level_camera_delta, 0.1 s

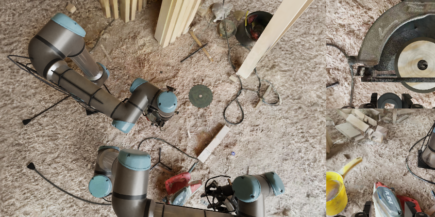R 197 839 -227, -61 70 -37, -51 0 86, 48. L 14 905 171, -1 100 0, 41 1 91, 35. Camera 1172, 0 97 23, 100 0 0

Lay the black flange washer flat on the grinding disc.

R500500500500500500499 L449484559500500500489
